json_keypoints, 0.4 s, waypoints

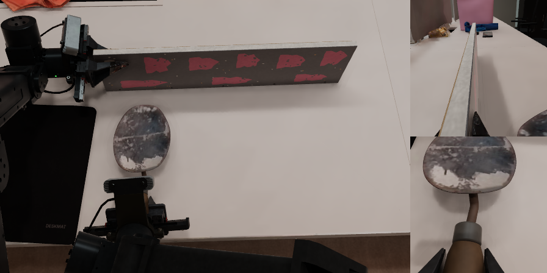R 242 102 60, 77 0 -64, 4 -100 5, 28. L 514 142 104, 2 -100 1, -100 -2 0, 13. Camera 7 6 856, 41 -3 -91, -3 -100 1
{"right": {"points": [149.3, 101.7, 137.0, 240.8, 125.6, 59.3, 242.6, 77.6, 61.6]}, "left": {"points": [511.9, 262.0, 102.5, 497.3, 141.7, 104.2, 530.4, 142.2, 104.1]}}

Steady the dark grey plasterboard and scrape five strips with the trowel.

{"right": {"points": [150.3, 101.3, 147.2, 244.9, 120.5, 73.4, 245.8, 82.7, 74.5]}, "left": {"points": [512.2, 262.0, 102.5, 504.0, 141.8, 104.2, 524.0, 142.1, 104.1]}}
